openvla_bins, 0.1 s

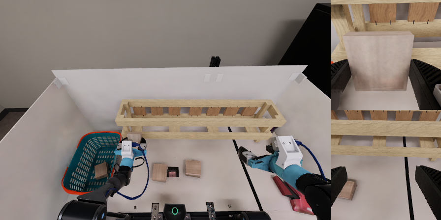R 354 155 548, -4 -18 98, 100 -4 3, 95. L -179 175 816, 4 -51 86, 100 3 -2, 77. Camera 1009, -2 -67 -74

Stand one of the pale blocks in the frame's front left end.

128 128 128 128 128 128 255 128 127 129 128 128 128 96
